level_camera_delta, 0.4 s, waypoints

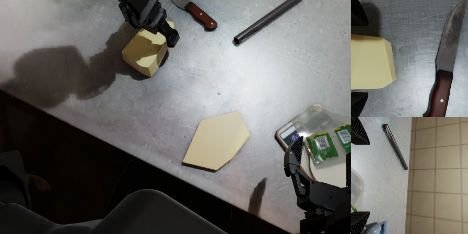R 330 623 83, 28 27 92, 96 0 -29, 105. L -61 747 407, 7 99 12, 86 1 -51, 104. Camera 778, 0 98 22, 100 0 0

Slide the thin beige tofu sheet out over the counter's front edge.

L501499497499500499501
